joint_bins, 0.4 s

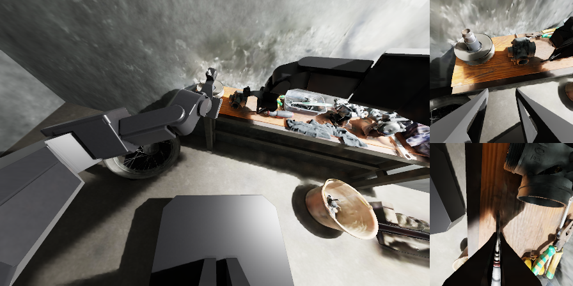R joints -76 37 94 -76 -64 35 59, 614 -179 22, 11 12 -99, 98 -18 9, 6. L joints 53 -27 -76 112 47 52 -55, 583 30 89, 68 -33 -66, -44 -90 -1, 47. Torso joints 220. Base. Camera 216 24 424, 50 0 -86, -1 -100 0

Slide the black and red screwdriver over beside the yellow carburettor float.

128 122 129 131 132 132 125 0 128 128 128 128 128 128 128 123 128 128 128 128
